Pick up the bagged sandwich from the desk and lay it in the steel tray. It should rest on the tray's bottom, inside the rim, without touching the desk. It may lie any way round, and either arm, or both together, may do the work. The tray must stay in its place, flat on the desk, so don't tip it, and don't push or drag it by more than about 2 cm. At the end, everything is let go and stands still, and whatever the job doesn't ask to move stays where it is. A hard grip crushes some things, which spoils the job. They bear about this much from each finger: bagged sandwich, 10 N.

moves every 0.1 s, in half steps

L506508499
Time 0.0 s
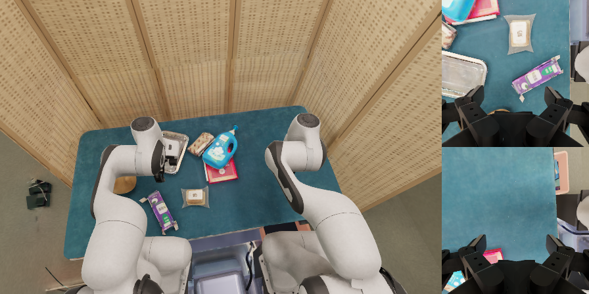C560 R568736360501600500501500400085e570652241 L442737355500600498501498400085e445652237

L512518499
L532542494
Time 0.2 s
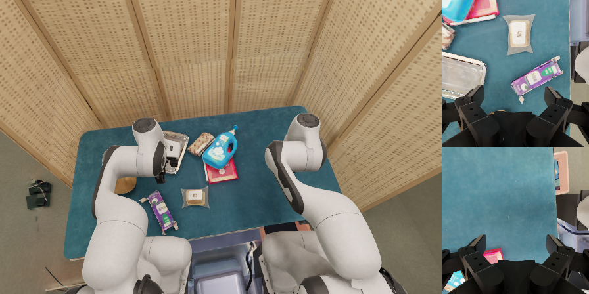C560 R568736360501600500501500400085e570652241 L443739354500600498501498400085e445652237

L545562493502498500500
L559584491
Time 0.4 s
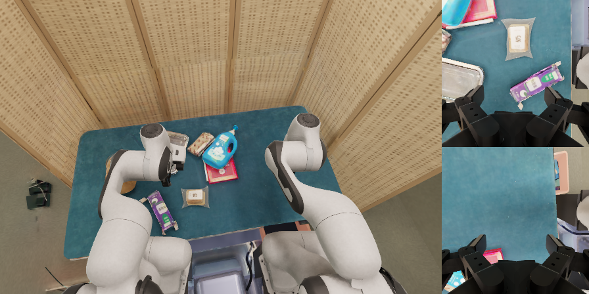C560 R568736360501600500501500400085e570652241 L448746353500600498502498400085e444651238

L564592493502496500500
L568596492
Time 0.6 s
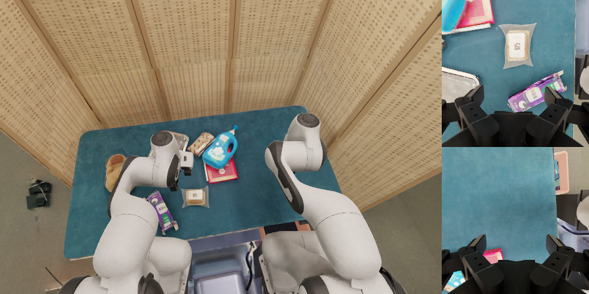C560 R568736360501600500501500400085e570652241 L455756352500600498503498400085e444650241

L568596492502496500500
L561598491
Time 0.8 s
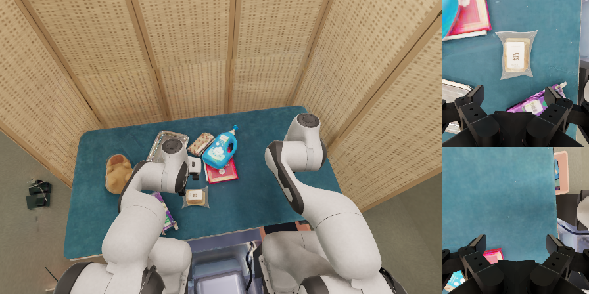C560 R568736360501600500501500400085e570652241 L462765351500600499504499400085e445648247

L557600492502496500500
L544592495
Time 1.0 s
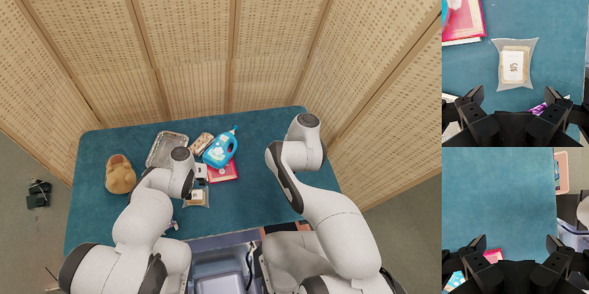C560 R568736360501600500501500400085e570652241 L467776349500600499505499400085e446645255

L532582498
L516554500502498500500
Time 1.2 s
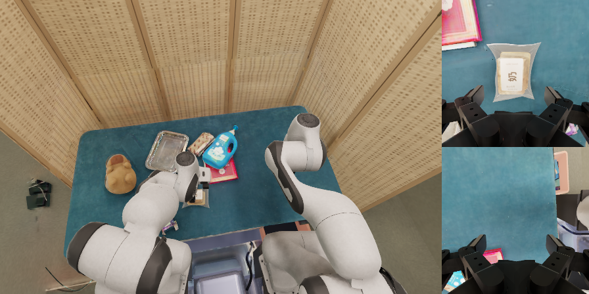C560 R568736360501600500501500400085e570652241 L469783349500600499506499400085e447644263

L510534501
L506512501
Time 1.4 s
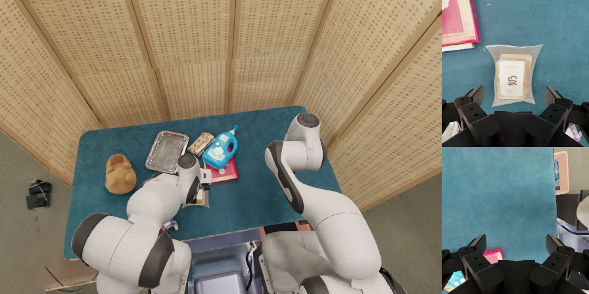C560 R568736360501600500501500400085e570652241 L470786349500600500506500400085e448644267

L502504500
hold
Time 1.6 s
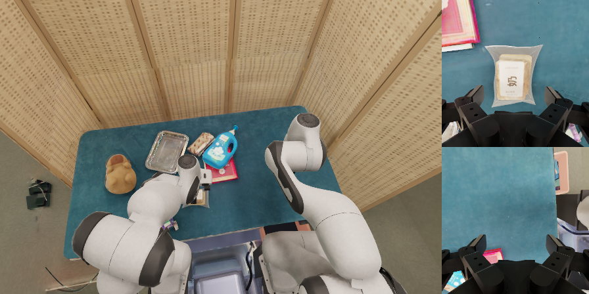C560 R568736360501600500501500400085e570652241 L470786349500600500506500400085e448643268

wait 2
L500514502
L500530502
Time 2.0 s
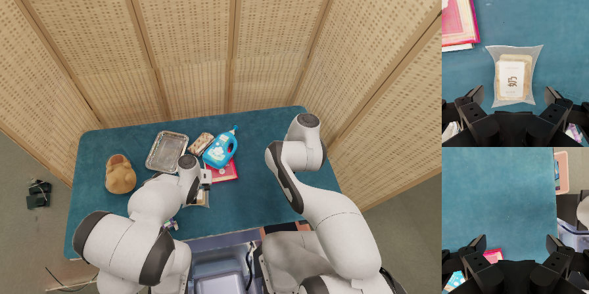C560 R568736360501600500501500400085e570652241 L470787349500600500506500400085e449643270

L498566502
L498588502
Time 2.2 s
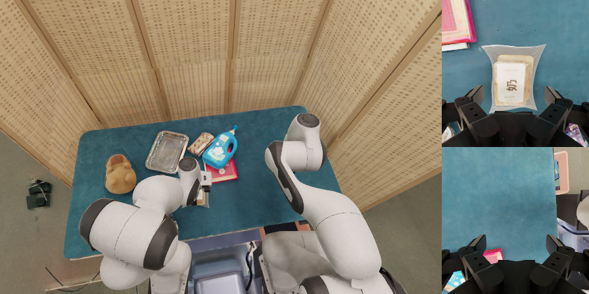C560 R568736360501600500501500400085e570652241 L470792349500600500506499400085e450643275

L498584504
L501564506
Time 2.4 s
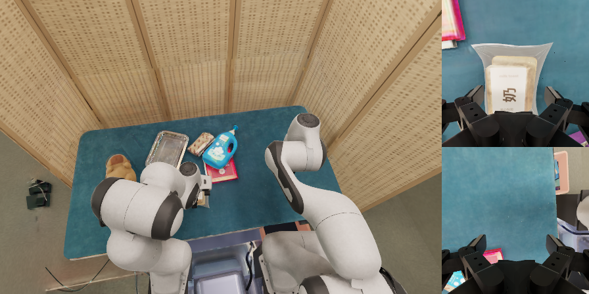C560 R568736360501600500501500400085e570652241 L470803349500600499506499400085e451646292

L501536506
L500526502
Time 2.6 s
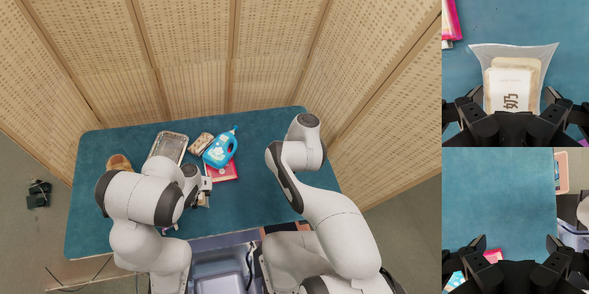C560 R568736360501600500501500400085e570652241 L470806349500600500506500400085e450647297

L500512502500500500475
L500502502500500500475
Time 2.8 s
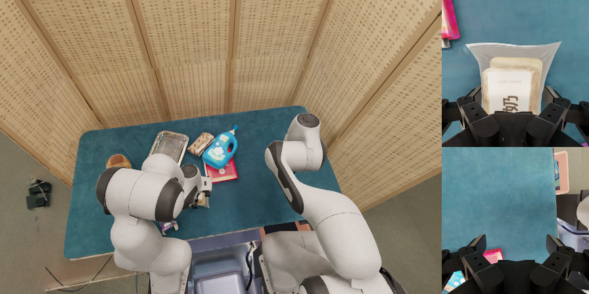C560 R568736360501600500501500400085e570652241 L470808349500600500506500400076e450648299

L500498502500500500479
L500500500500500500489
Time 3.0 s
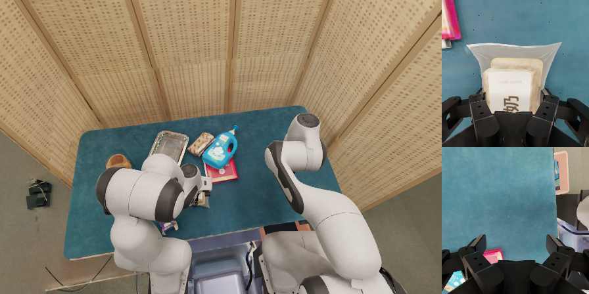C560 R568736360501600500501500400085e570652241 L470807350500600500507500400061e450648299

hold
hold
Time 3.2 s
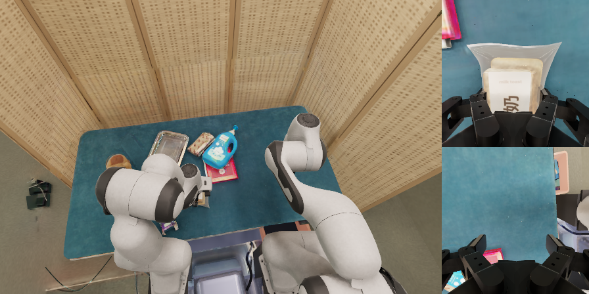C560 R568736360501600500501500400085e570652241 L470807350500600500507500400060e450648299

hold
L500488498
L500476498
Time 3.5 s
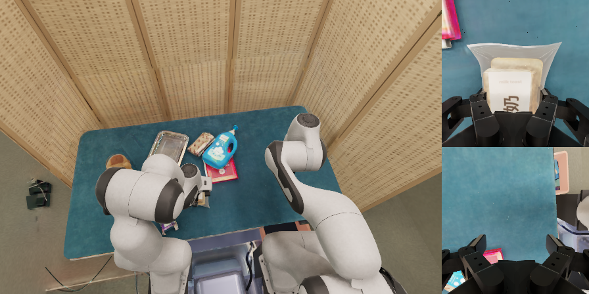C560 R568736360501600500501500400085e570652241 L470806350500600500507500400060e450647297

L500446500
L500426500
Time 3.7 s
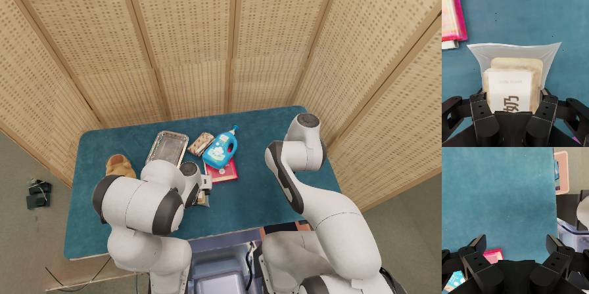C560 R568736360501600500501500400085e570652241 L470803350500600500507500400060e451646292

L500436498
L500458496
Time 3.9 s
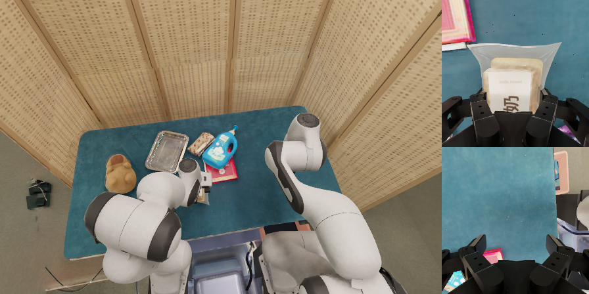C560 R568736360501600500501500400085e570652241 L470794350500600500507500400060e451644279

L498488498
L500496502
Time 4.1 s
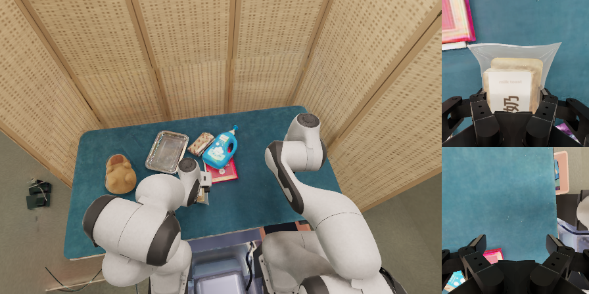C560 R568736360501600500501500400085e570652241 L470793349500600500507500400060e451644277

hold
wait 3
L493494511500494500500
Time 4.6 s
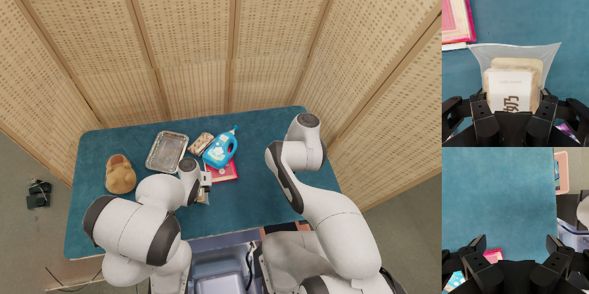C560 R568736360501600500501500400085e570652241 L470793350500600500507500400060e451644277

L486490522500488500500
L465478550500472500500
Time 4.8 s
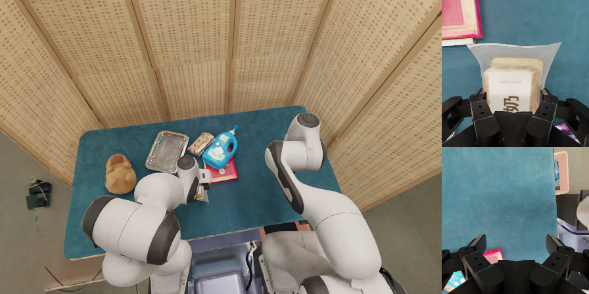C560 R568736360501600500501500400085e570652241 L468792353501600500514500401060e450644278

L454470572500460502500
L438472596498452502500
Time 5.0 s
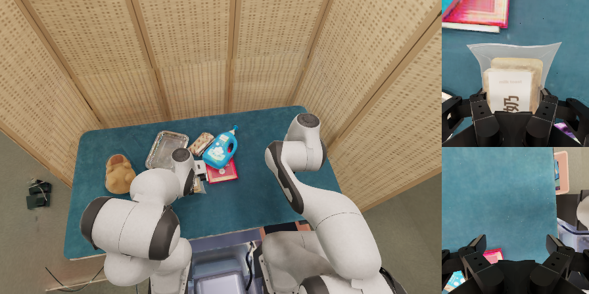C560 R568736360501600500501500400085e570652241 L462788361501600501531500405060e449644280

L435480604498446500500
L432492610498444500500
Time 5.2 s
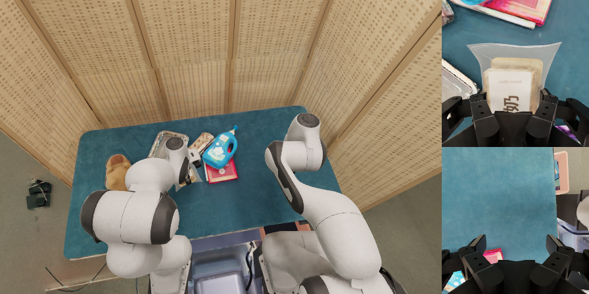C560 R568736360501600500501500400085e570652241 L455786372501600500550500413060e448644286

L432494608498444502500
L436498608498444502500
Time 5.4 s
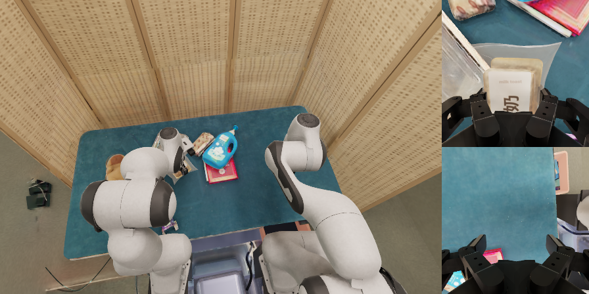C560 R568736360501600500501500400085e570652241 L448786383501600500567500426060e445646295

L432500610500444500500
L430508609500446500500
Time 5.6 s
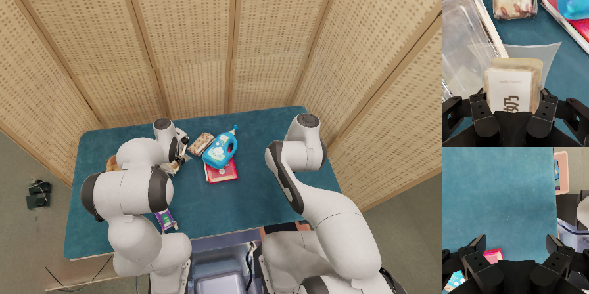C560 R568736360501600500501500400085e570652241 L440786394501600501581500442060e442649303

L432514608498446502500
L439526601498458502500
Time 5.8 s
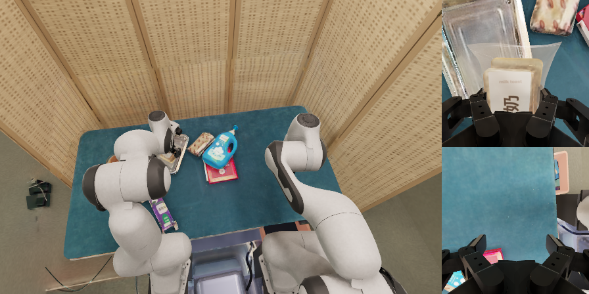C560 R568736360501600500501500400085e570652241 L433787405501600500591500458060e439653311

L444536595498470502500
L459560565500484500500
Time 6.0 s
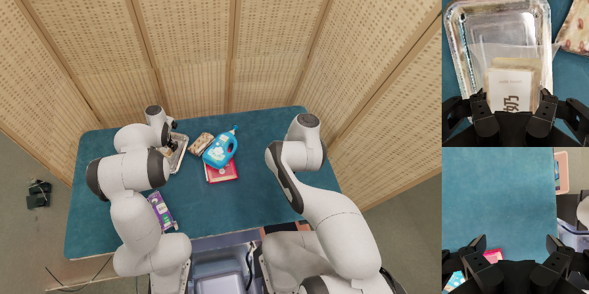C560 R568736360501600500501500400085e570652241 L428791413500600500594500467060e436658319

L473576545
L488572521
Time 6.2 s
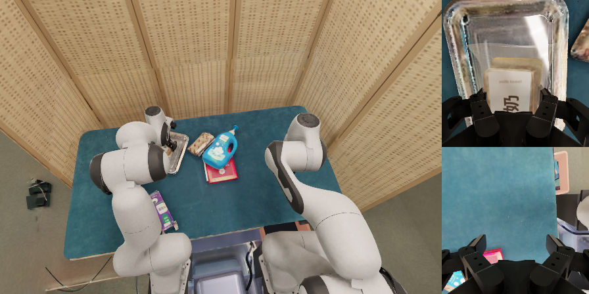C560 R568736360501600500501500400085e570652241 L426797416501600500595499468060e435662324

L491556513
L496532504
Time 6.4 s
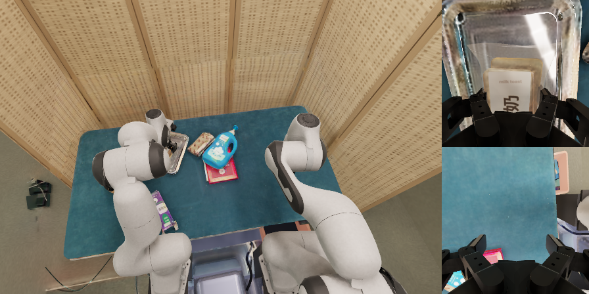C560 R568736360501600500501500400085e570652241 L426804417501600500595499468060e434666329

L498522504
L498514504
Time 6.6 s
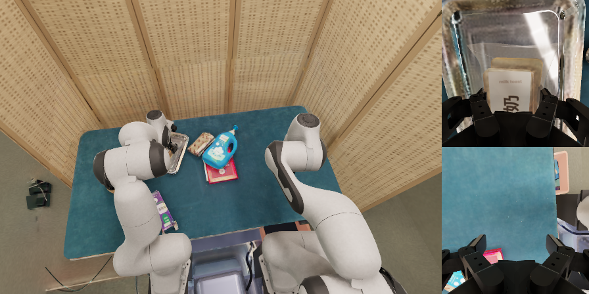C560 R568736360501600500501500400085e570652241 L426806418501600500595499468060e434667329

L496506502
hold
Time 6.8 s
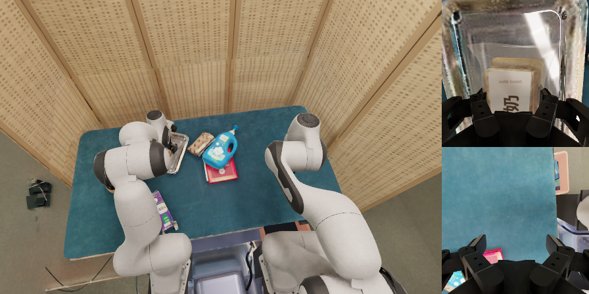C560 R568736360501600500501500400085e570652241 L425807418501600500595499468060e434667330

hold
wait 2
L500500500500498500525
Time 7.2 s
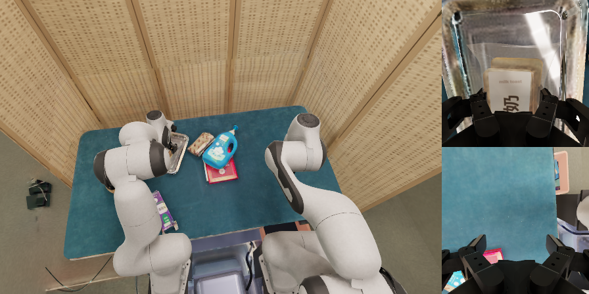C560 R568736360501600500501500400085e570652241 L425807418500600500595500468062e434667330

L500500500500498500525
L500500500500500500521
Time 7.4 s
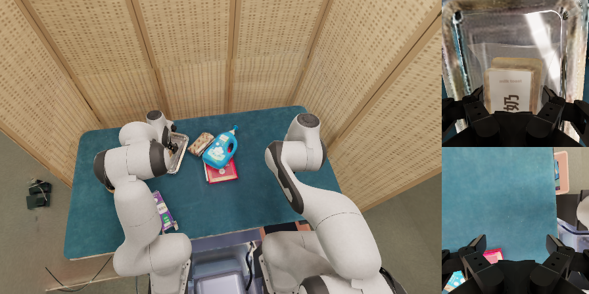C560 R568736360501600500501500400085e570652241 L425807418500600500595500468077e434667330

L500498500500500500512
L500486500
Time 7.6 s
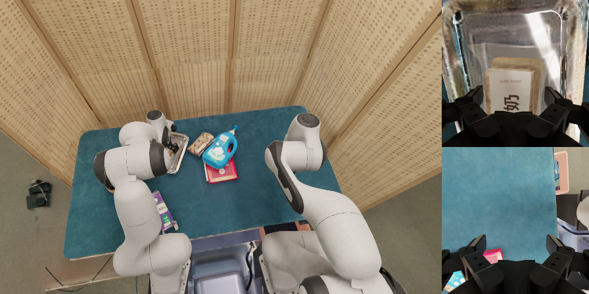C560 R568736360501600500501500400085e570652241 L425806418500600500595500468085e434667330

L500472500
L502438498
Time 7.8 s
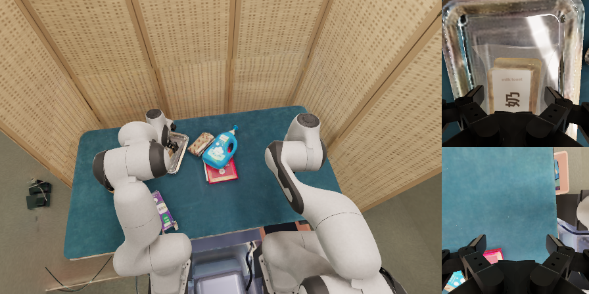C560 R568736360501600500501500400085e570652241 L425804418500600500595500468085e434666329

L502414498
L504396496
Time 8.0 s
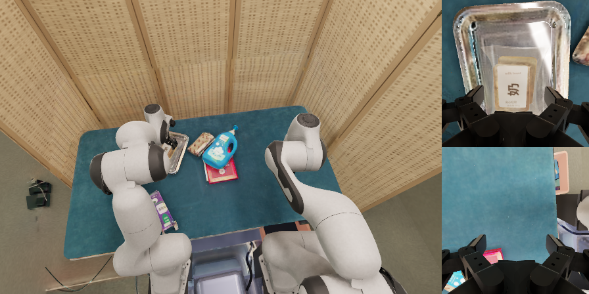C560 R568736360501600500501500400085e570652241 L425792418500600501595500468085e435661323

L502398496
L502432496
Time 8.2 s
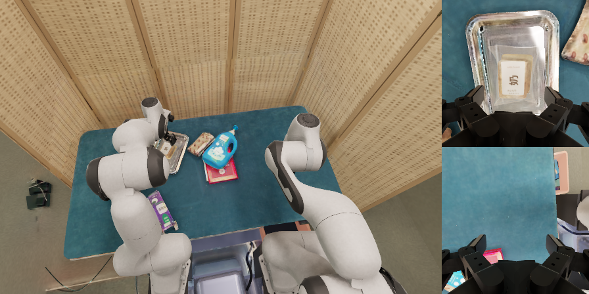C560 R568736360501600500501500400085e570652241 L425782418500600501595500468085e437657318

L502460498
L502490500
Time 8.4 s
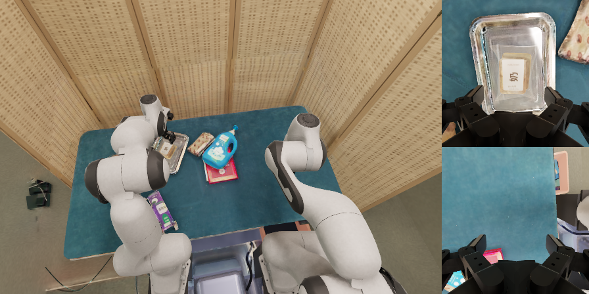C560 R568736360501600500501500400085e570652241 L425779418500600500595500468085e437656316

hold
hold
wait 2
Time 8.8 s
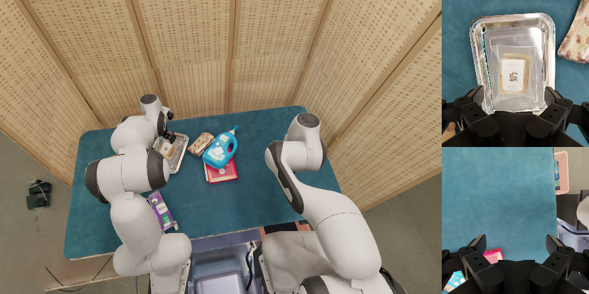C560 R568736360501600500501500400085e570652241 L425779418500600500595500468085e437656316

hold
hold
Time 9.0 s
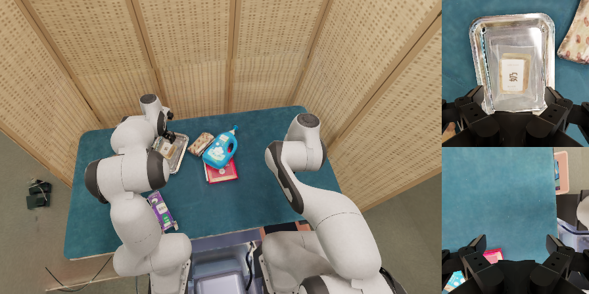C560 R568736360501600500501500400085e570652241 L425779418500600500595500468085e437656316

hold
hold
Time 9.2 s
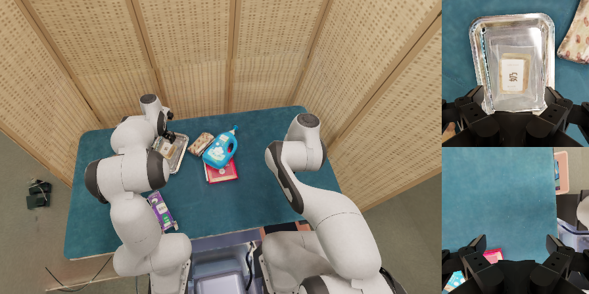C560 R568736360501600500501500400085e570652241 L425779418500600500595500468085e437656316

hold
hold
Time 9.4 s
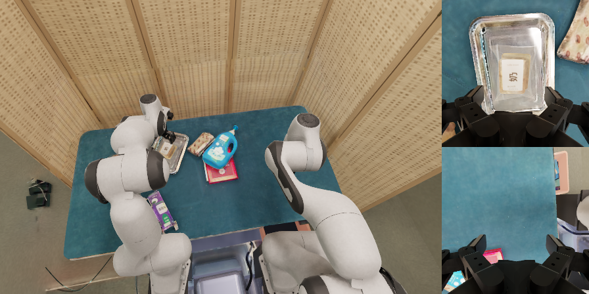C560 R568736360501600500501500400085e570652241 L425779418500600500595500468085e437656316

hold
hold
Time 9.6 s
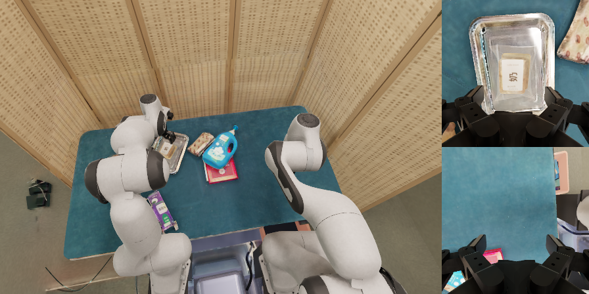C560 R568736360501600500501500400085e570652241 L425779418500600500595500468085e437656316

hold
hold
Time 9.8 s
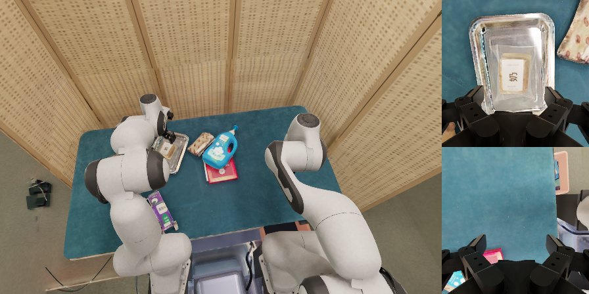C560 R568736360501600500501500400085e570652241 L425779418500600500595500468085e437656316

hold
hold
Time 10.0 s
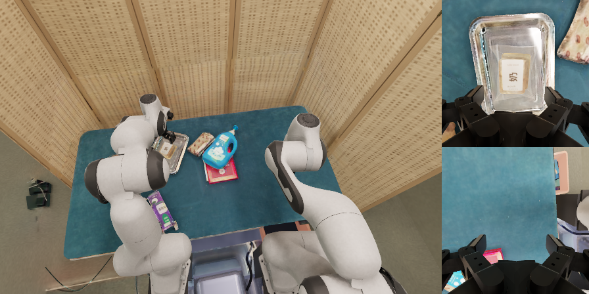C560 R568736360501600500501500400085e570652241 L425779418500600500595500468085e437656316

done
